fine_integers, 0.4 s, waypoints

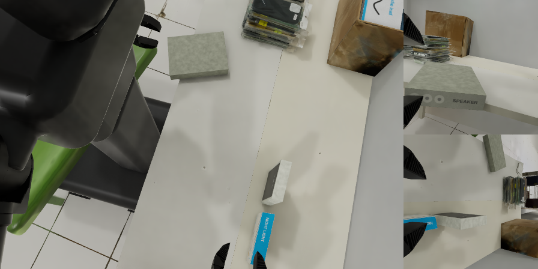R 394 -254 219, 1 82 -58, 100 -1 1, 59. L 6 290 70, 97 7 -22, -20 -20 -96, 69. Camera 297 -231 969, -8 27 -96, 96 28 0
39399,-25398,21863,-16543,-16458,-8597,5898,607,29035,6960,-15552,11993,-11687,6944

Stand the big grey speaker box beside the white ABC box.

39397,-25400,21852,-16556,-16455,-8594,5972,1004,29462,1655,-12033,12175,-12100,6930
